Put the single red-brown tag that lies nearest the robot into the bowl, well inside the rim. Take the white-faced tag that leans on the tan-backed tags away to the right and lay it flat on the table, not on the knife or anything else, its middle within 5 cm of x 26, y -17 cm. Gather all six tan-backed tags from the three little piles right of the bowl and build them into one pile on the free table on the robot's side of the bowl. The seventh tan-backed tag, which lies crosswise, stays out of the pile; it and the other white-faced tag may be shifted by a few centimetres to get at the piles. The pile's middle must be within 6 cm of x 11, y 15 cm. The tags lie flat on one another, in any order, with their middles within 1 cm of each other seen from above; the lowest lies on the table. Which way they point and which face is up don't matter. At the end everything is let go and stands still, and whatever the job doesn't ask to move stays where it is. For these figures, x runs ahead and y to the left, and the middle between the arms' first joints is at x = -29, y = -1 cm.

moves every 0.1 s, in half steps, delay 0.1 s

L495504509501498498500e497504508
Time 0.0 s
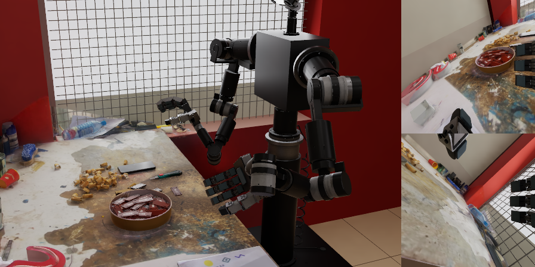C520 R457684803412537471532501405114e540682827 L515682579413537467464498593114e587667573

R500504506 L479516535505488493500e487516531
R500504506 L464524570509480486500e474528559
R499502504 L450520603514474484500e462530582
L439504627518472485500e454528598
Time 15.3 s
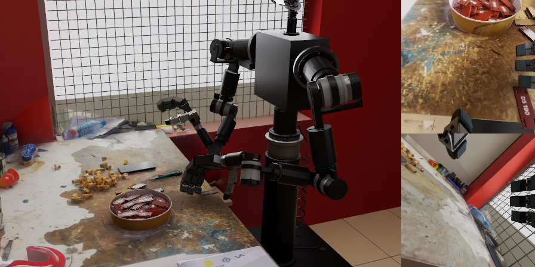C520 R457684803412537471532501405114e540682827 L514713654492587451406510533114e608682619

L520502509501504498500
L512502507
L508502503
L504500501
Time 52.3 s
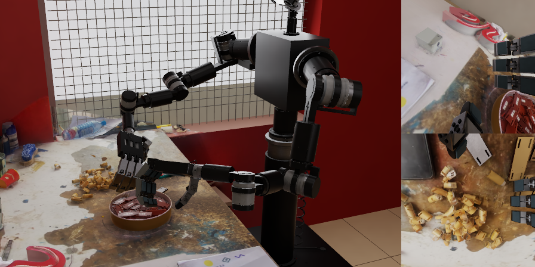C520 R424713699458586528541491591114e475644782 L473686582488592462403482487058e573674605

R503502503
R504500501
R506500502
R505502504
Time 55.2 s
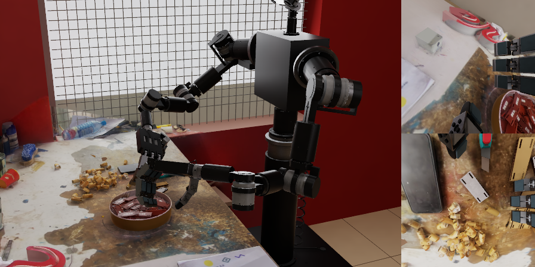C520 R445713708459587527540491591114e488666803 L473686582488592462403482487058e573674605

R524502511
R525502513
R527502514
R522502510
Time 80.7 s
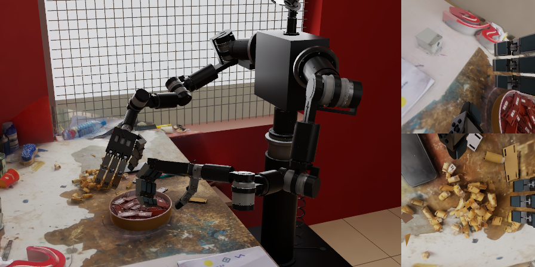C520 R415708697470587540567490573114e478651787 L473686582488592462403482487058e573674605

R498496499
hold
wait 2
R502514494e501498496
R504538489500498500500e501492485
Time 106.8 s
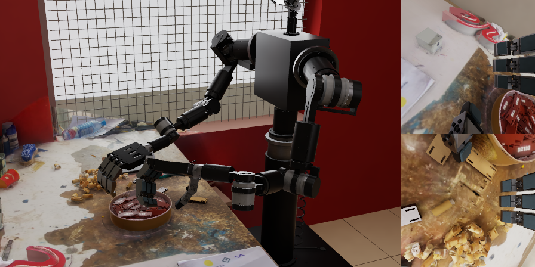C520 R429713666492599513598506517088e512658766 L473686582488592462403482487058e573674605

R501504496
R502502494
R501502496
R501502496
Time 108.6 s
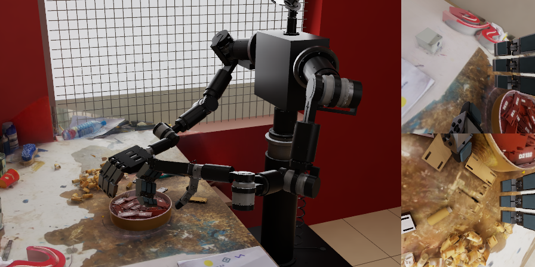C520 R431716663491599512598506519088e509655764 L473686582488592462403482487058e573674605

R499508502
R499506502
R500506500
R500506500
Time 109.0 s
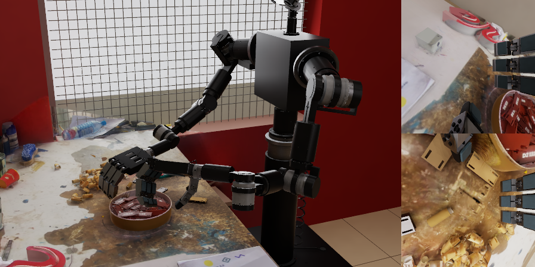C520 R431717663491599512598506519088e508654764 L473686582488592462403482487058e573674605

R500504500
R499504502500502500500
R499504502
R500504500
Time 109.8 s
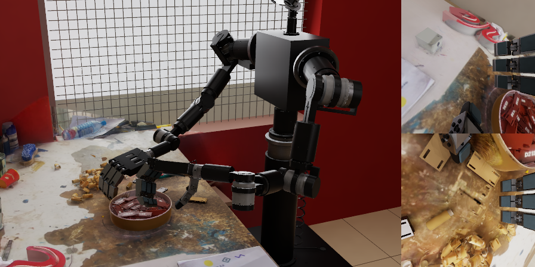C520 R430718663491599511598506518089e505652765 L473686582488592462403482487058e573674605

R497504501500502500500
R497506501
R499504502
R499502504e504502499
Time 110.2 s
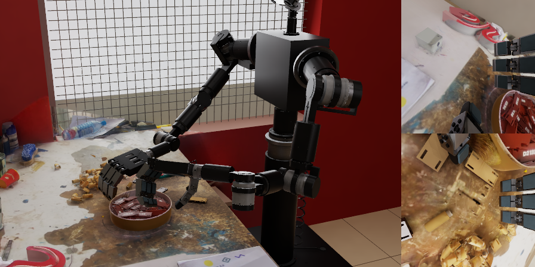C520 R430718663493599510598506517089e502651765 L473686582488592462403482487058e573674605

R501506504
R499504504
R499502504
R499504504
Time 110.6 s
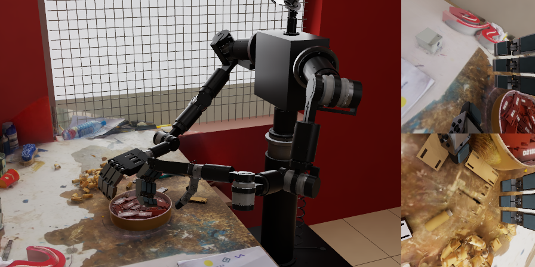C520 R430718663493599510598506516089e502651765 L473686582488592462403482487058e573674605

R499504502
hold
R499504504
R501504504
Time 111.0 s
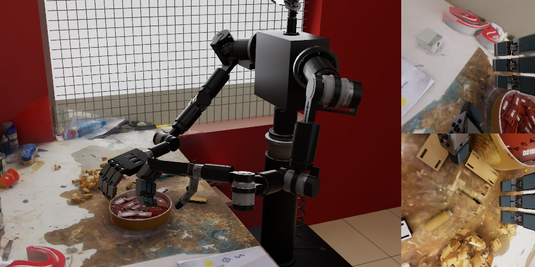C520 R430718663493599509598506516089e502651765 L473686582488592462403482487058e573674605

R499502502
R501504503
R499504504
R499504504
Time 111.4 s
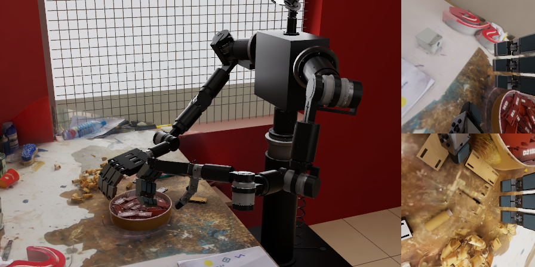C520 R430718663492599510598506516089e502651765 L473686582488592462403482487058e573674605

hold
R499504502
R499504502
R499502504e509506499
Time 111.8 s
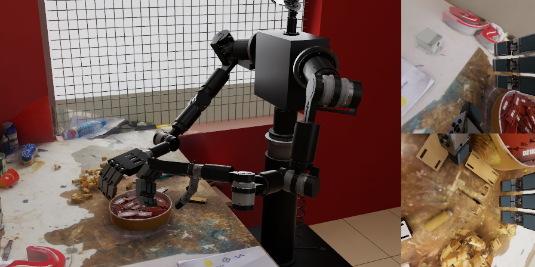C520 R430718663493599509598506516089e502650765 L473686582488592462403482487058e573674605

R501504504504500501483
R501506503504500501483
R500500500500500500500
R500500500500500500500
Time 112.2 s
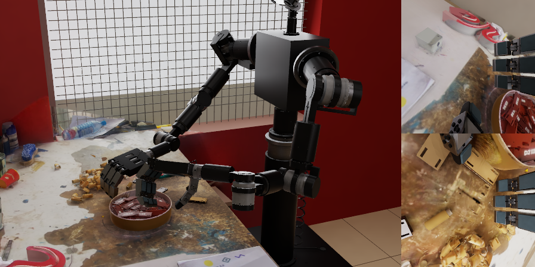C520 R430718663492599511598506517071e502651765 L473686582488592462403482487058e573674605

R501506504
R501504503
hold
hold
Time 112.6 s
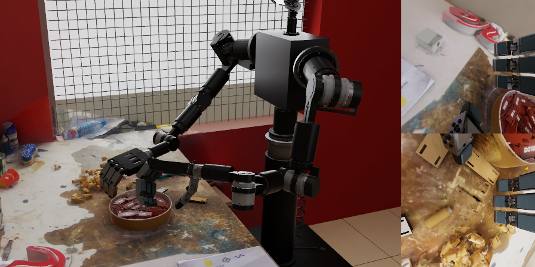C520 R429718663491599511598507516071e504652765 L473686582488592462403482487058e573674605

hold
R499466502
R499432504
R510446520506502506500
R514460520504500506500
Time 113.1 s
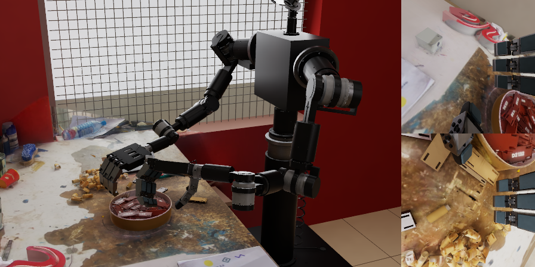C520 R430709664493599510599505516071e514656764 L473686582488592462403482487058e573674605

R527468525
R533462533505498504500
R553462543507498498500e627456442
R543488539508500496500e592470463
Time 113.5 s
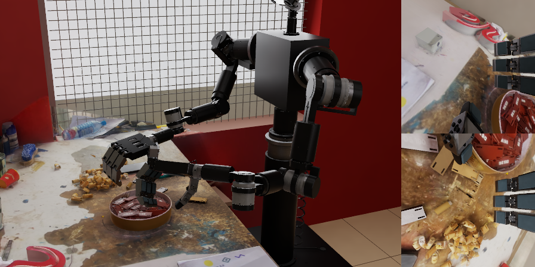C520 R435700667490599508598509517071e526657762 L473686582488592462403482487058e573674605

R525508530508500496500e549484484
R510506508
hold
hold
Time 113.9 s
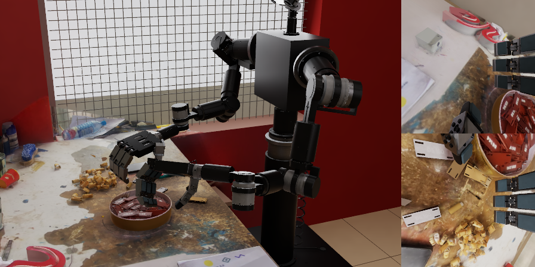C520 R439702670492599512598506517071e534655759 L473686582488592462403482487058e573674605

hold
R506500502500500500540
R513502505500500500540
R515504505500500500517
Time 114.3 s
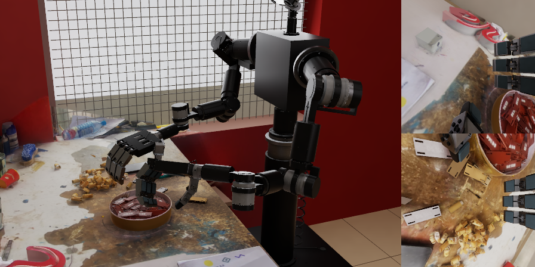C520 R438701672491599512598507516111e535655759 L473686582488592462403482487058e573674605

R516506504
R514504503
R511502504e507516515
R509502503e505518517
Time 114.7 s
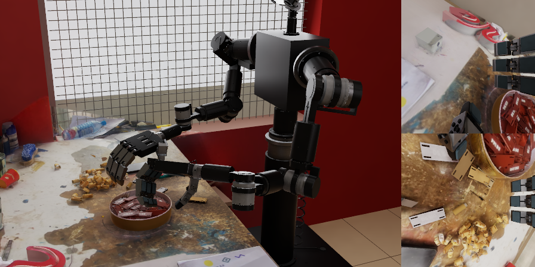C520 R443702671493599510598505517114e538656760 L473686582488592462403482487058e573674605

R506504506
R507504505
R508502503
R506502502
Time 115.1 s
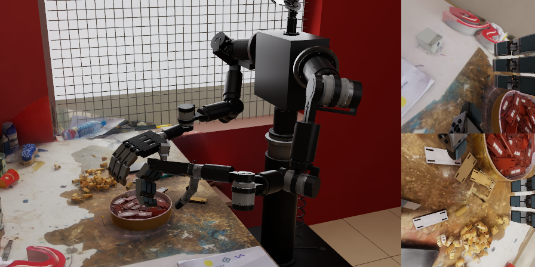C520 R443703673492599512598506517114e539658762 L473686582488592462403482487058e573674605

R506502502
R506502502
R506502502e500512511
R504500501e500512513
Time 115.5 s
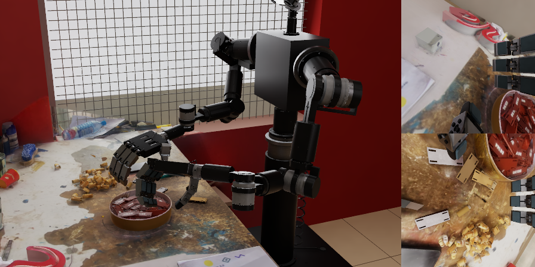C520 R445702672493599510598506517114e540658763 L473686582488592462403482487058e573674605

R502502505
R503502503
R504502501
R504500501
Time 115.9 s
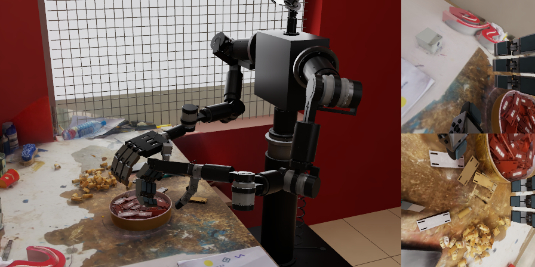C520 R446703673492599512598506517114e541660764 L473686582488592462403482487058e573674605

R506500500
R506502500
R506502502
hold
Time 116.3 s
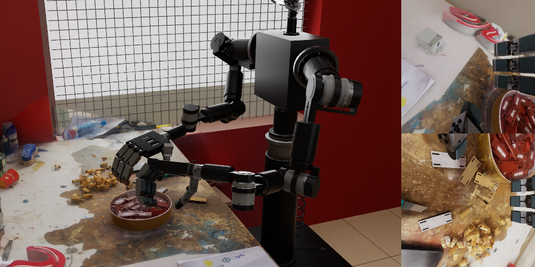C520 R446703674491599512598506517114e541660764 L473686582488592462403482487058e573674605

Re497508508
Re497508508
hold
hold
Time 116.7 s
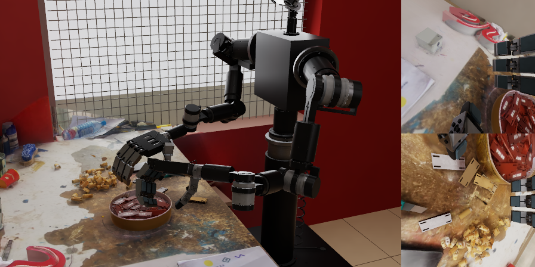C520 R447703674491599512598507517114e541661765 L473686582488592462403482487058e573674605

hold
hold
R498498499e500500500
R495492496499504502500e500500500
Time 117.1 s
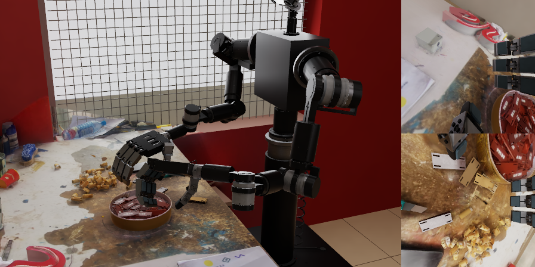C520 R447703673492599511598506517114e541661765 L473686582488592462403482487058e573674605

R491484490496506505500e498500499
R486476491495508507500e498500499
R486470486490510505500e496500499
R480470491494512506500e494500498
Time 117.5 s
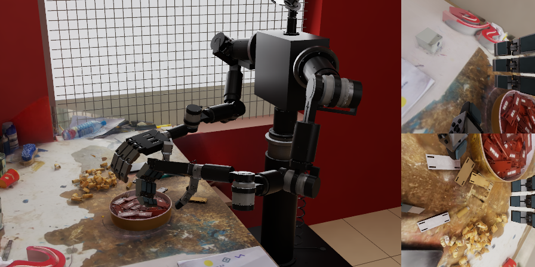C520 R444699672488599509599511511114e541661765 L473686582488592462403482487058e573674605

R484474492491514501500e493496495
R484476496495516502500e492500497
R488484498498518499500e490500498
R497494497496518492500e487502500
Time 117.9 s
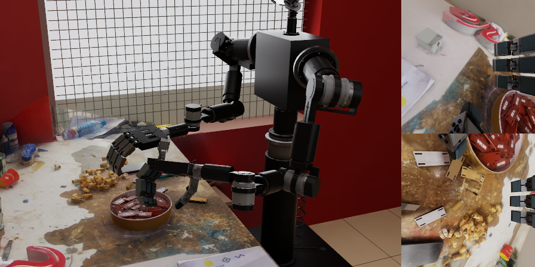C520 R441694671486599508599514499114e539660764 L473686582488592462403482487058e573674605

R504504499498516489500e490500498
R508514507504514489500e491500497
R518520504507512486500e491500497
R524528504509510482500e491498497
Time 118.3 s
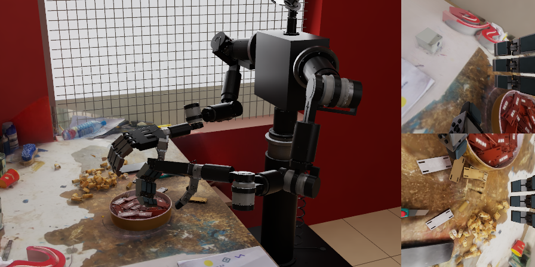C520 R443697672496599512599506488114e537660764 L473686582488592462403482487058e573674605

R530532505509506482500e491498497
R535532504511504483500e492500499
R537530503512502483500e492500499
R535526502510500484500e492500497
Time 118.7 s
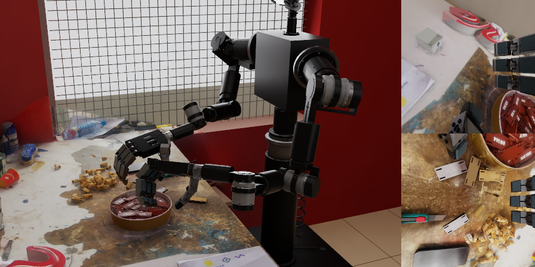C520 R450704674509597521599494485114e536660763 L473686582488592462403482487058e573674605

R531524503507498486500e496500499
R523518502506498489500e496500499
R513508498504500495500e496500499
R504502499e498500499
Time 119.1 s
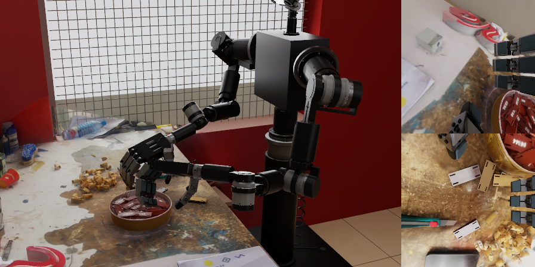C520 R455708674516595526598488486114e535660763 L473686582488592462403482487058e573674605

hold
hold
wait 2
R499514497e492504504
R498540499e480510510
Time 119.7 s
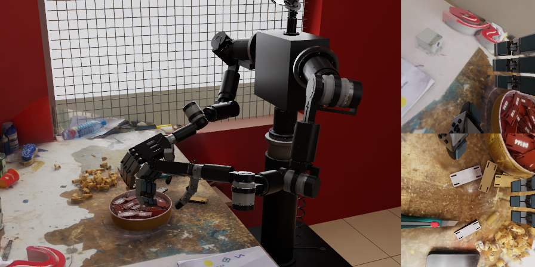C520 R455709673516595526598487486114e534660763 L473686582488592462403482487058e573674605

R494548504e478512513
R494526506e487506506
R497506503
hold
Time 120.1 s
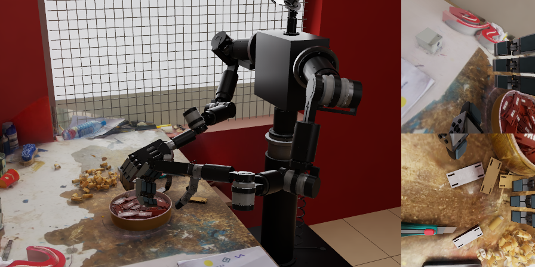C520 R454714673516595525598488486114e531662764 L473686582488592462403482487058e573674605

hold
hold
R496500511504500501500
R493500519506500502500
R491500518506500500500
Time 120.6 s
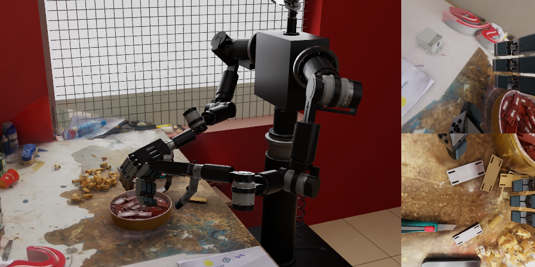C520 R453714675514595528598490486114e531662765 L473686582488592462403482487058e573674605

R492500516
R495500515504502501500e484510514
R495502513e481510512
R495502509
